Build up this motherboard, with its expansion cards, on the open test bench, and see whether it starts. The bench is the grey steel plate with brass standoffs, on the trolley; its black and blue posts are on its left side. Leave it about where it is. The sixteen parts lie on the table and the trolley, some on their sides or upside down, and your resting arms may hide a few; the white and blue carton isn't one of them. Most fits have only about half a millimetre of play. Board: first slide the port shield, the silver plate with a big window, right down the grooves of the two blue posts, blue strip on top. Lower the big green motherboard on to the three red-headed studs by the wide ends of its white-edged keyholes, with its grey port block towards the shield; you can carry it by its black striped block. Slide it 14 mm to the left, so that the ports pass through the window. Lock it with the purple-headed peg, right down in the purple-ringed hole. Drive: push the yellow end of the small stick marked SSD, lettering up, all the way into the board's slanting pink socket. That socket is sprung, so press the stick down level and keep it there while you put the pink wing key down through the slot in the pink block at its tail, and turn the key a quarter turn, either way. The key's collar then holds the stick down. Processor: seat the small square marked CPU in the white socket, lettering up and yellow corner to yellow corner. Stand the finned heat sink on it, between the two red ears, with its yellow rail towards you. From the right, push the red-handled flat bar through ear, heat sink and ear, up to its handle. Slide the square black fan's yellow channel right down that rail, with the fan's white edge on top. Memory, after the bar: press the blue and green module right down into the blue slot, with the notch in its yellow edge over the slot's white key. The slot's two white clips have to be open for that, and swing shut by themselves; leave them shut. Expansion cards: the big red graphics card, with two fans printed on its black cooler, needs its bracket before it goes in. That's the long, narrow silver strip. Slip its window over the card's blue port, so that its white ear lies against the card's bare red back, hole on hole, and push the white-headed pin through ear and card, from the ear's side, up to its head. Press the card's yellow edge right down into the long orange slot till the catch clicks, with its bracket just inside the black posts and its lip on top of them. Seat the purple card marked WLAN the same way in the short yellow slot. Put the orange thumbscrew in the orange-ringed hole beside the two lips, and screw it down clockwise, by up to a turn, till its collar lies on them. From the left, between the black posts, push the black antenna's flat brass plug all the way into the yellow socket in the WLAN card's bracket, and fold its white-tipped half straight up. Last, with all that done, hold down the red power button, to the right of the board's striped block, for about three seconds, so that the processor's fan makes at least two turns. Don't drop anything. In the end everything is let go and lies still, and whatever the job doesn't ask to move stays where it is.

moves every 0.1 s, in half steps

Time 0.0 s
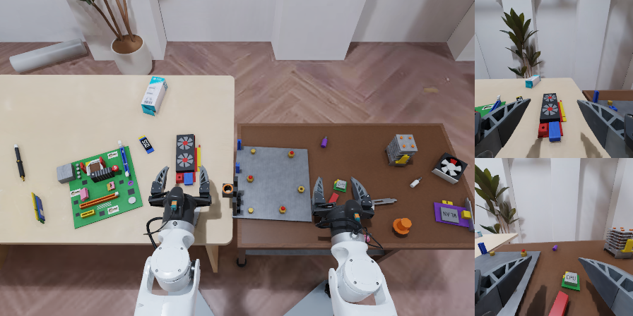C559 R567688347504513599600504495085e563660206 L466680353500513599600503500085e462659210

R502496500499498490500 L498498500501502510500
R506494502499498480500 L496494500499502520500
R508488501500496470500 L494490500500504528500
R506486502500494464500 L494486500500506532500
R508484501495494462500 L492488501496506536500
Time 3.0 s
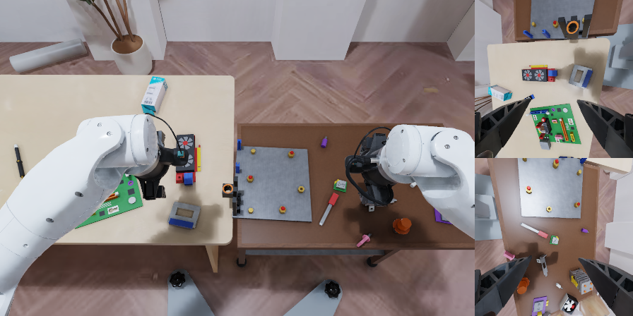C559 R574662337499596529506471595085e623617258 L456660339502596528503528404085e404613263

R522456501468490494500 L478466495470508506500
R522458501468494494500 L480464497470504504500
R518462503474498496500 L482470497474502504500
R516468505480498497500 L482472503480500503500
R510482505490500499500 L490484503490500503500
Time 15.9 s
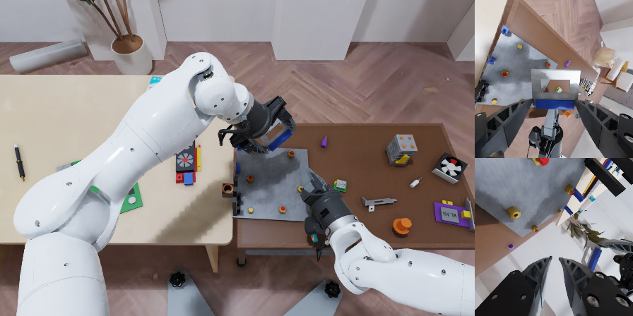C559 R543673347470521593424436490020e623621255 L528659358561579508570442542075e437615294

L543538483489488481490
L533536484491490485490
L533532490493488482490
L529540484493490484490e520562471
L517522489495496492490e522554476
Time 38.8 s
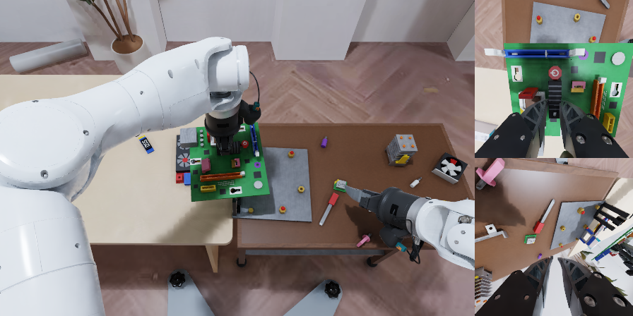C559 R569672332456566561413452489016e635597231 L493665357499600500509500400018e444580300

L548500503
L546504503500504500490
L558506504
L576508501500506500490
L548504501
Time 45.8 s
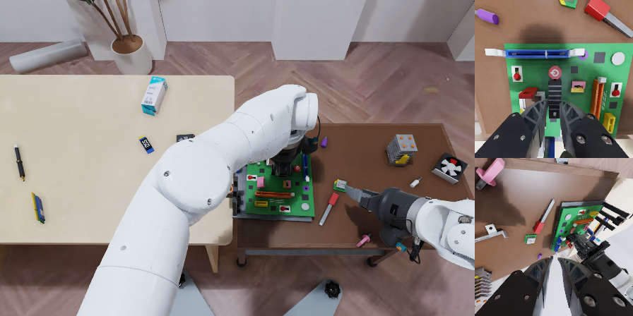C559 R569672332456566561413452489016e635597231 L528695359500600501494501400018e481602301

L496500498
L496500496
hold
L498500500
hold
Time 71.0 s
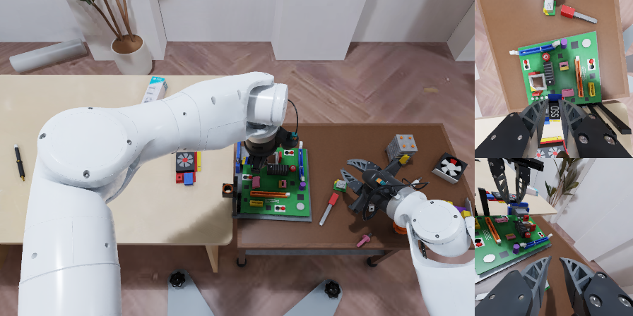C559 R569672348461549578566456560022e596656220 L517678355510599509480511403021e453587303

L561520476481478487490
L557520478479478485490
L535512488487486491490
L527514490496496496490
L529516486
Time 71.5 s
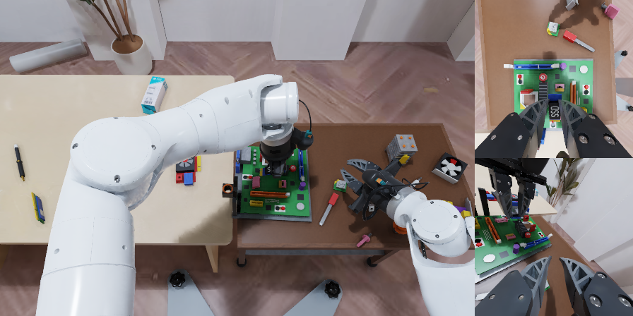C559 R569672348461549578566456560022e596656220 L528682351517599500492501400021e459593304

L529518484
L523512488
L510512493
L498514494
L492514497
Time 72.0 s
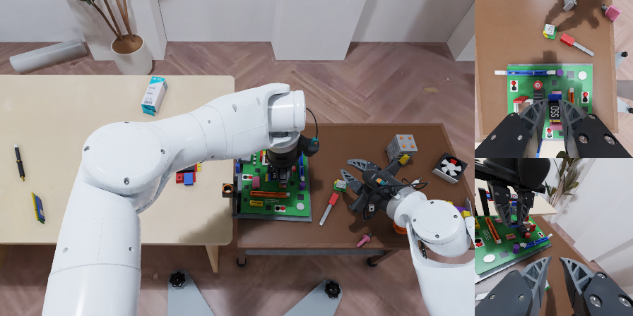C559 R569672348461549578566456560022e596656220 L531685349517599500493501400021e461595304

L492514495
L494514494
L492514495
L496510496
L498504498
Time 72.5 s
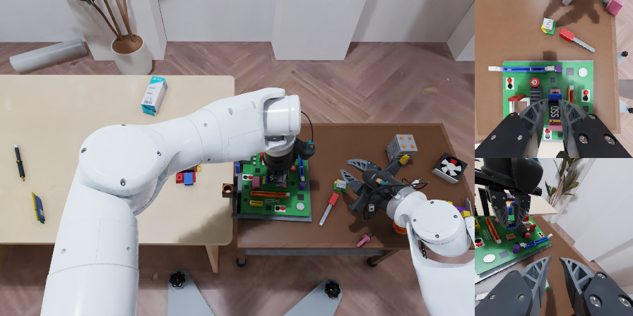C559 R569672348461549578566456560022e596656220 L529687349517598500493501400021e460597304

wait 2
L498504498
L494508498500498500490
L492508499
L492506499
L494504498
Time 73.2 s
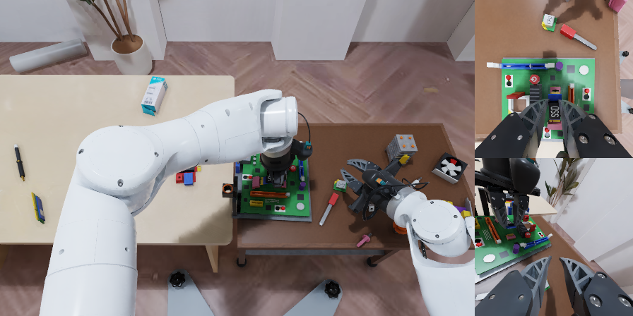C559 R569672348461549578566456560022e596656220 L528688349517598500494501400021e459597304

L494506498
L494506498
L494504498
L494504498
L496504498
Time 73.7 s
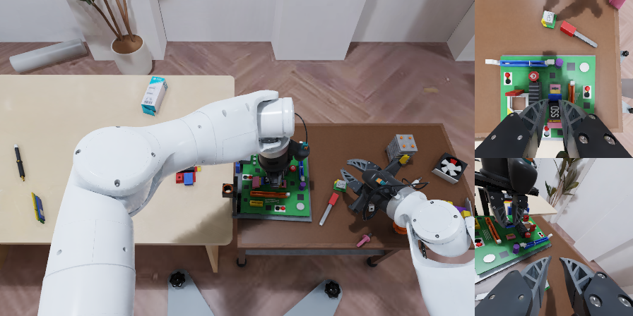C559 R569672348461549578566456560022e596656220 L526689349517598500494501400021e458597304

L498502498
Le504492502
Le504492502
hold
hold
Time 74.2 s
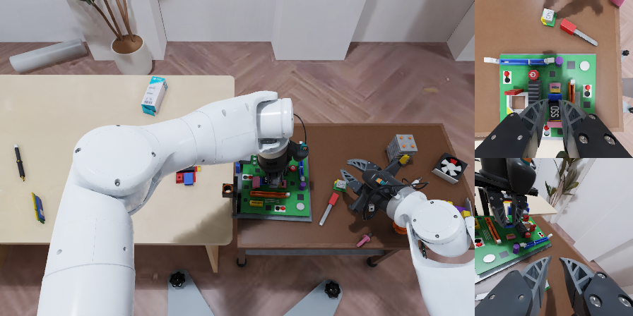C559 R569672348461549578566456560022e596656220 L526689349517599500494501400021e458597304

L496502500
L490504501
L488504501
L492504501
hold
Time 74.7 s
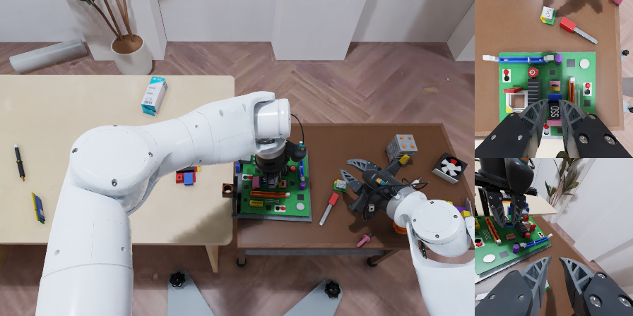C559 R569672348461549578566456560022e596655220 L525690349517598500493501400021e457596304

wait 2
R501502492499498492500 L498500500500500500514
R503506484497496482500 L500498500500500500509
R500512474494492474500 L496478500500500500507
R500516466494490468500 L494456500
R501516460494488466500 L494458504502510500500
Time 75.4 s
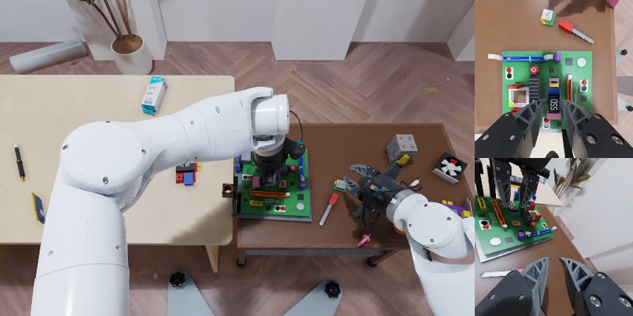C559 R571673343469558575553445565022e602652218 L523685349517598499492501400030e455594303

R501516458492488466500 L500470502504522498500
R503516456490488467500 L498486502504530498500
R501514454490486467500 L498494502504536500500
R501514454490484467500 L496496504506536500470
R501514454488484467500 L500496504506538500470
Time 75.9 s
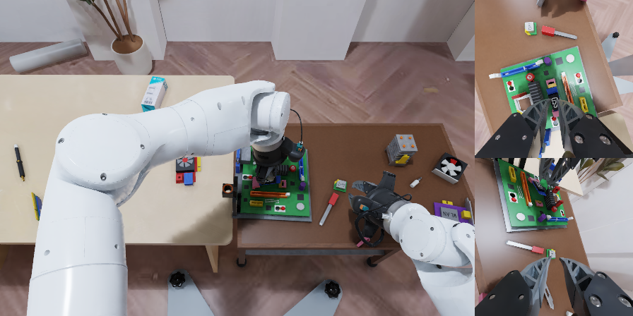C559 R572676332480572566527439575022e613643218 L523683348518598497463504407008e455590304

R501514454488484467500 L498496502506538498484
R501510456488484469500 L500496504506536498500
R501506460488482471500 L498496504506536498500
R503506462488482471500 L498496504506538500500
R504506464488482471500 L498496504506536500500
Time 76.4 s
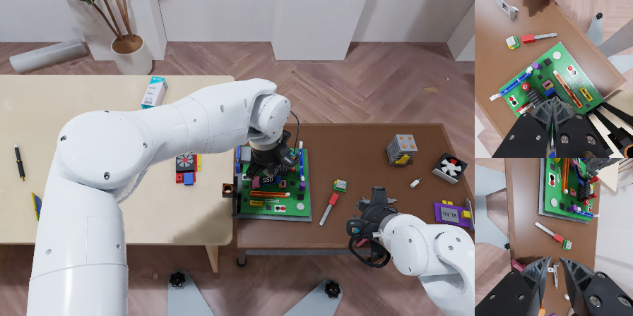C559 R573680321493584555498445584022e622634221 L523683348519598495433509426000e456589304

R502508464486480471500 L498496504506536498500
R502508466486480473500 L498496504504536498500e496506500
R502508470484480473500 L498496504506536498500e498508500
R504510472484480475500 L502498502506536494500
R503510478484478475500e511478541 L500500500504538496500
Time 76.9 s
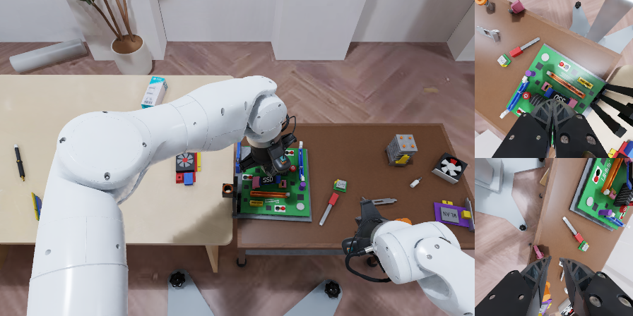C559 R574683311506591541471462588022e625629229 L523682349520598493412515454000e456589304

R505514478482478475500e507482546 L498500500504536498500
R507514485482478475500 L498500502506536496500
R507516487480480477500 L498498502506536496500
R501518490481480481500 L496498504506536496500
R510518499481480479500 L498496506506536496500
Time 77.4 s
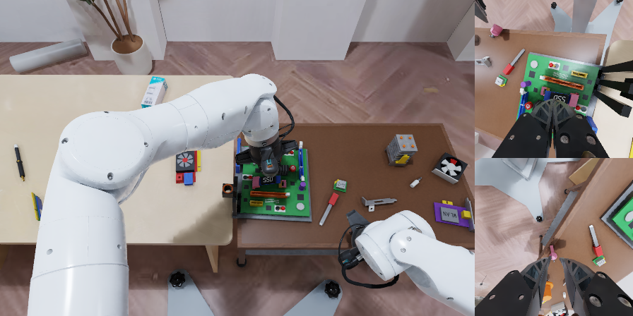C559 R575689306518595526449487585022e626623241 L522682349521597490403519488000e456589304

R514518503481480479500e503440580 L498496504506536496500
R515522509487484485500 L498498504506536496500
R513524513493490490500 L498498502506536496500
R504518506496496496500 L500500502504520498500
R498506504e499486518 L502500500502520496500e496514500
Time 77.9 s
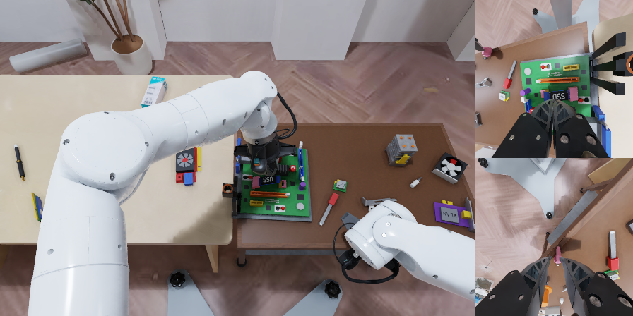C559 R578694307525595519440500580022e626617251 L521682349520597489404522517000e457589304

R496500504e501478518 L500498502504532494500
R500496506 L502498502506536494500
R502498504 L502498500506534494500
L502500500503534492500
R500502498e501482512 L485496509510540499500e550432499
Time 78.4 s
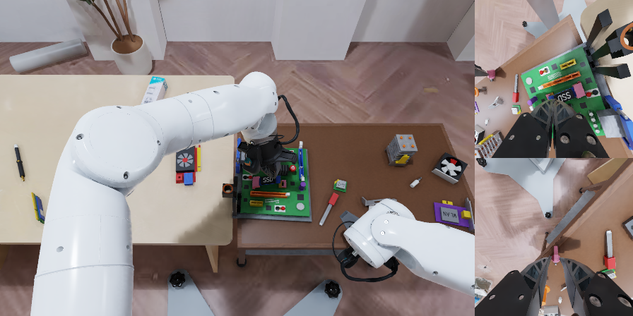C559 R578694307525595519440500580022e626615253 L523682348524596486416528547000e460586304

R500502496e501478516 L481494511510542499500e530462498
R504496506 L486496507508540497500
L494498506508536493500
L502498502505534492500
Re499478514 L500498500506536494500e526484498
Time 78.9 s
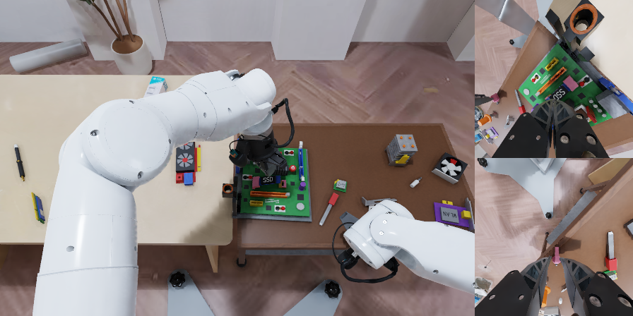C559 R578694307525595519440500580022e626612255 L521682349523596484440527575000e463582304

Re499476516 L498500502506536494500e532480498
R502496504 L493498509508536495500
L493498509508534495500
L498498504508536493500
L498498504508536493500
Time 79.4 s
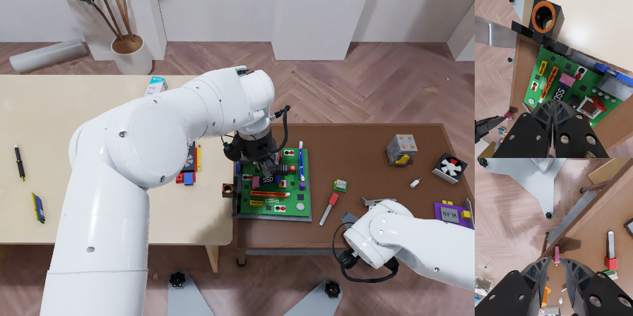C559 R578693307525595519440500580022e627610256 L520682349523596482470525592000e468580303

Re499476516 L498498504508536493500
Re499474518 L500498504507536491500
R502496504 L498498504507536491500
L498500502507536491500
R500504496 L500502500505536492500
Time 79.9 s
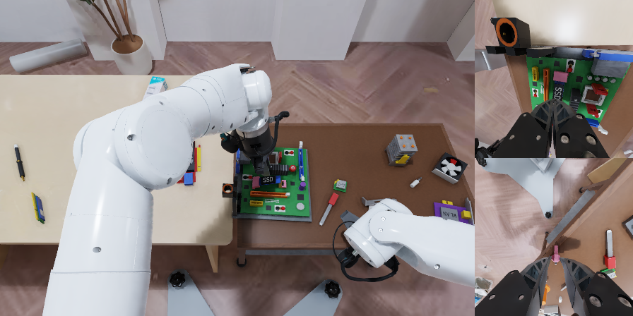C559 R578693308525595519440500580022e626607258 L520682349524595480505520598000e469581303

R500504496 L500502500506536494500
Re497478514 L500502502508534493500
Re497476516 L500500502507534491500
R504496504 L498500502507536489500
L500502502507536491500
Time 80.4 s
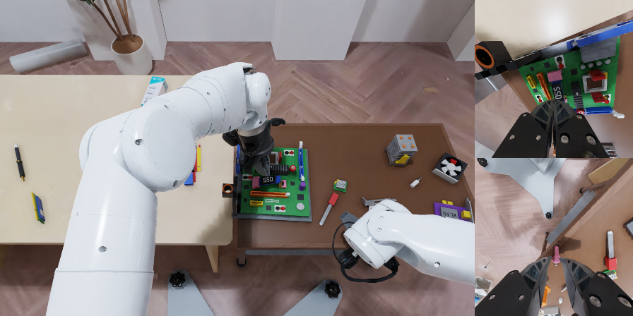C559 R578693308525595519440500580022e626604260 L520682349525594478539511592000e470583303

L500502500505534492500
L502502500505532492500
Re497480514 L500508502504518496500
Re495478514 L500512502502506498500
L500516500
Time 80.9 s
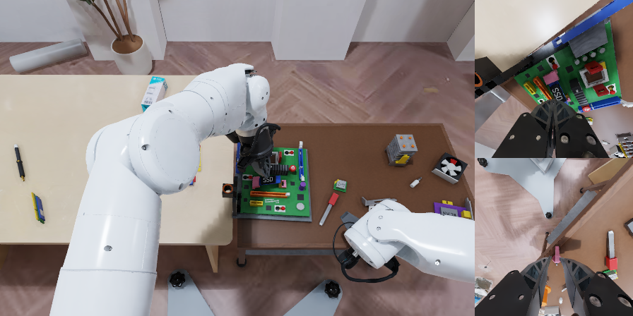C559 R578693307525595519440500580022e626602261 L520684349525594476555506583000e471585304

L500516502500502500500
L500516502
L502512502502502500500
Re495486512 L502506500
Re497486510
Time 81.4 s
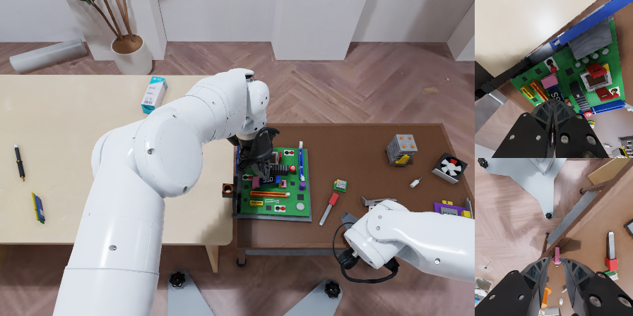C559 R578694307525595519440500580022e626601262 L520687349525594476556506583000e472587304

hold
hold
hold
hold
hold
hold
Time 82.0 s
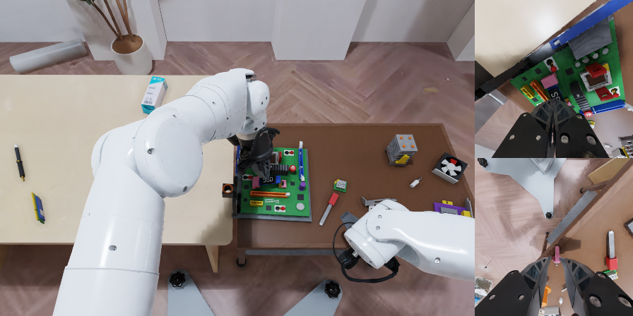C559 R578693307525595519440500580022e626600262 L520687349525594477556506583000e472587304

hold
hold
R502512504
R504522506
R508526501498498498500
R506524496
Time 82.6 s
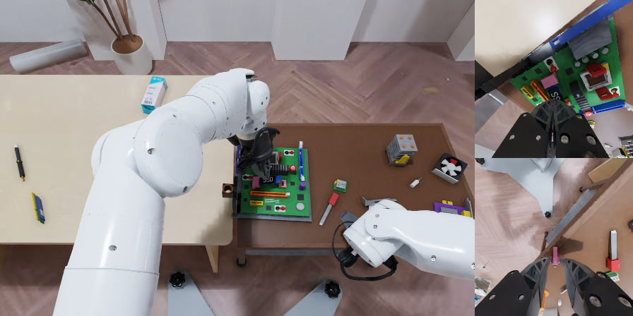C559 R579696309525595520440499580022e625601263 L520687349525594477556506583000e472587304

R506522498
R506520498
R504516496
R504516496e496496506
R504518498e496496506
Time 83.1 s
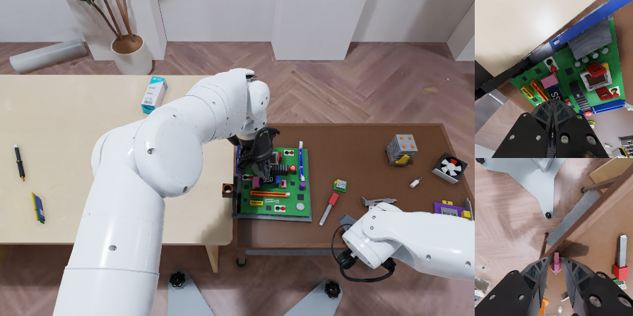C559 R579700309525595519439500579022e624601264 L520687349525594477556506583000e472587304

R506510502
R504504502500500500478
R502502500500500500478
R502502500500500500490
R502502498500500500494
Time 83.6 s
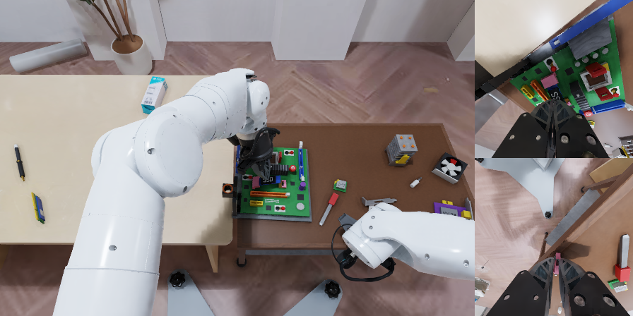C559 R579701309525595520439500579006e624601264 L520687349525594477556506583000e472587304

R504502498500500500494
R502502498500500500494
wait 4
L500504500
L500510500
L500514500
L498514500
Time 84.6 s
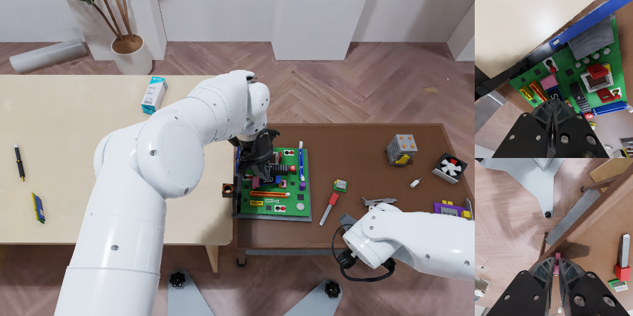C559 R580701309525595520439500579006e624601264 L520688349525594477556506582000e472589304

L500516500
L500518500
L500518500
L498518500
L498512500
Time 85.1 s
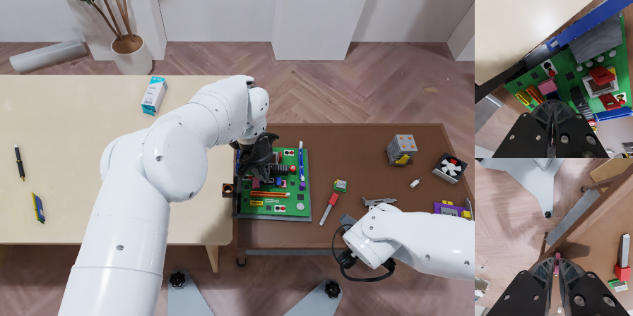C559 R580701309525595520439500579006e624601264 L520692349525594477556506582000e473592304

L500512500
L500514500
L498514498
L498508498
hold
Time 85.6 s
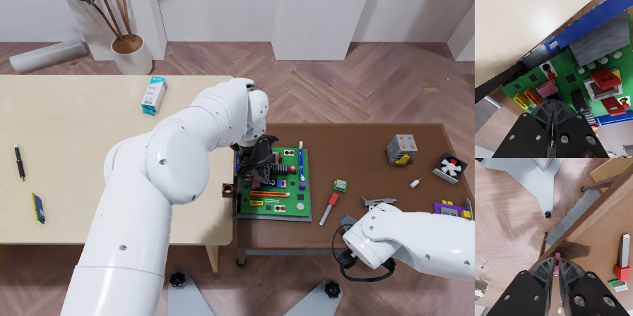C559 R580701309525595520439500579006e625601263 L520694350525594477556506582000e474593304

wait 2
R500478500
R500456500
R499454510511506509494
R497466514519512519494
R497476508522516523494
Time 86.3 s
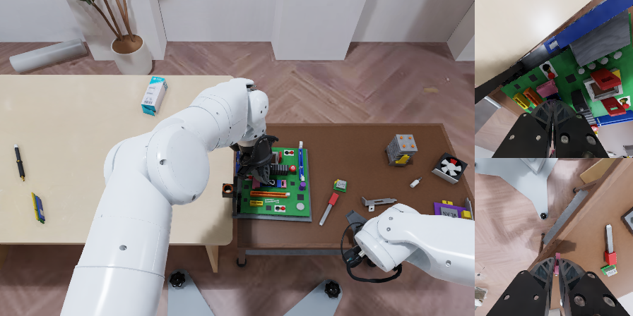C559 R580695309520595524442492581006e628599258 L520694350525594477556506583000e474593304

R494480506522518527494
R492482505520520529494
R494482506518520527494
R491482509518520527494
R489482511516520529494
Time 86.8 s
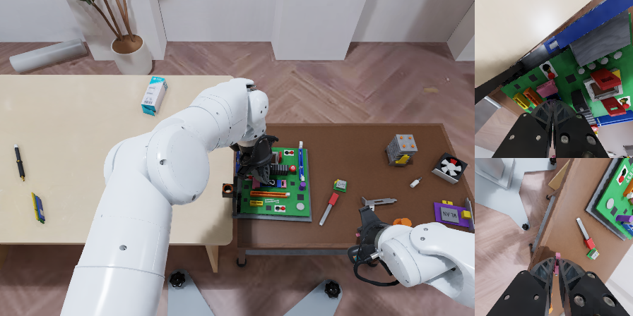C559 R577690311500591540465462586006e634598242 L520694350525594477556506583000e474593304

R485480513514522529494
R485480515514522529494
R479480517512522529494
R479482517510522529494
R476480524510522529494
